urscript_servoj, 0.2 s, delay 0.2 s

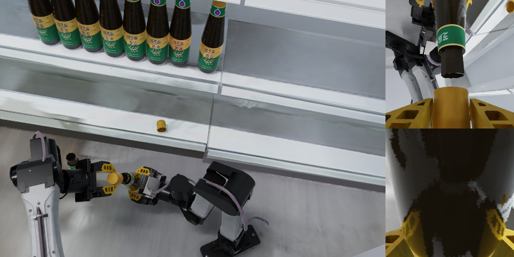R joints 31 101 12 79 -13 -24, 294 -5 109, 70 69 -16, 70 -62 36, 62. L joints -7 84 89 -86 54 -75, 242 68 307, 1 -81 -59, 90 -26 36, 32. Camera -130 81 1108, 46 -30 -84, -41 -91 10
servoj([0.5481, 1.7616, 0.2113, 1.3796, -0.2268, -0.4155]) # right
rq_move(88) # right
servoj([-0.1142, 1.4656, 1.5600, -1.5093, 0.9338, -1.3033]) # left
rq_move(167) # left

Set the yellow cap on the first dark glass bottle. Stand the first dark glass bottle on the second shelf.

rq_move(199) # right
servoj([-0.1269, 1.4611, 1.4958, -1.4333, 0.9329, -1.3106]) # left
rq_move(255) # left
